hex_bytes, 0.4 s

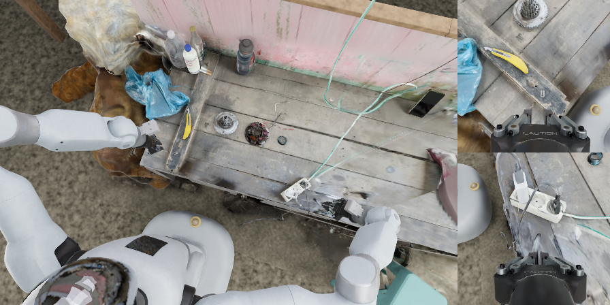R 415 1205 42, -36 91 23, 53 0 85, 9. L -288 1103 281, 19 98 9, 41 1 -91, 21. Camera 1246, 0 97 23, 100 0 0

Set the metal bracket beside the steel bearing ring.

83F8097647FF800801FFF7F9800803800800800C99
